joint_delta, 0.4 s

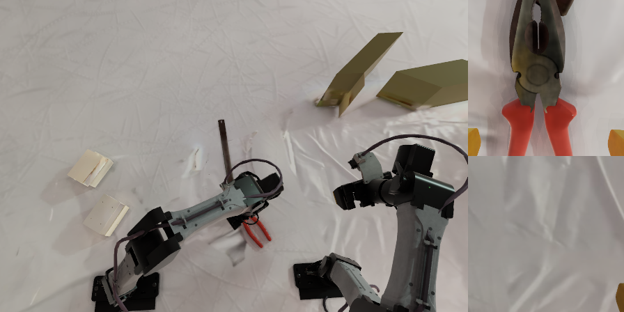R joints -25 68 70 -78 -12 -38, 215 -373 201, 31 9 -95, 25 -97 -1, 93. L joints -62 128 105 -67 1 -96, 200 -72 39, 0 1 -100, 55 -83 -1, 78. Camera 42 -28 886, 39 -2 -92, -6 -100 0

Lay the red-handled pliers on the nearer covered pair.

R500500500500500500501 L501498452543501500501
